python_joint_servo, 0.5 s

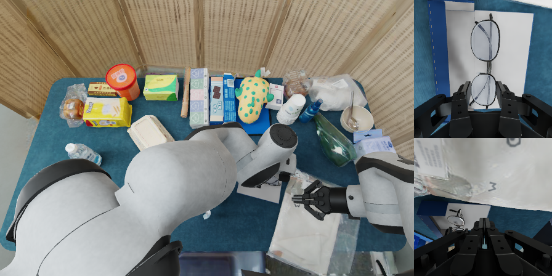R joints 20 16 -44 -145 58 116 -26, 368 -282 70, 0 70 -72, -100 -1 0, 1. L joints -23 32 -17 -116 11 143 2, 438 -137 33, -8 1 -100, -99 8 8, 36. Camera 242 10 845, 36 5 -93, 15 -99 0
right.servo_j([0.343, 0.281, -0.763, -2.532, 1.010, 2.017, -0.459])
right.gripper.move(0.001)
left.servo_j([-0.410, 0.563, -0.301, -2.019, 0.190, 2.491, 0.042])
left.gripper.move(0.036)

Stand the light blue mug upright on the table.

right.servo_j([0.343, 0.281, -0.762, -2.532, 1.010, 2.017, -0.456])
right.gripper.move(0.000)
left.servo_j([-0.409, 0.552, -0.302, -2.029, 0.188, 2.493, 0.043])
left.gripper.move(0.050)
